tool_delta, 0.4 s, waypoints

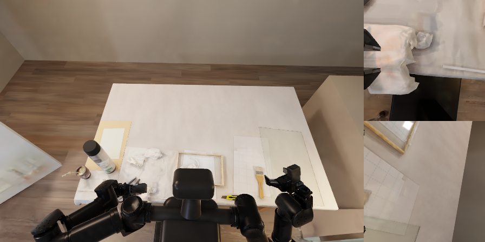R 466 1013 340, -27 59 76, 94 -1 34, 107. L -280 1218 263, 30 95 2, 7 0 -100, 25. Camera 1270, -1 83 55, 100 1 0

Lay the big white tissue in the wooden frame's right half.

L535503514499500501499
